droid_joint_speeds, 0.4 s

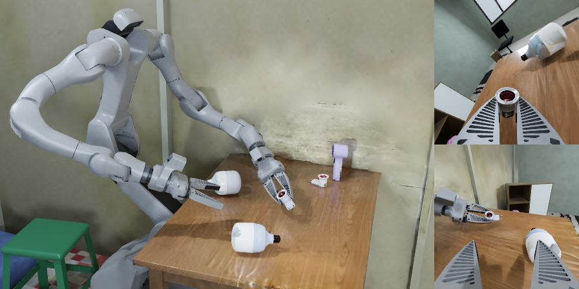R joints -124 -57 9 -123 45 4 0, 449 -239 144, 85 39 -36, 41 -91 -3, 119. L joints 53 20 32 -77 22 -5 -28, 641 -66 88, 59 -69 -42, -75 -27 -61, 35. Camera 961 -1668 885, -32 88 -34, 94 34 0

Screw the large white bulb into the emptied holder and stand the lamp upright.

[-0.23, -0.12, 0.23, -0.48, 0.16, -0.41, -0.26, 0.00, 0.06, -0.01, -0.14, -0.05, -0.27, 0.11, -0.19, 1.00]
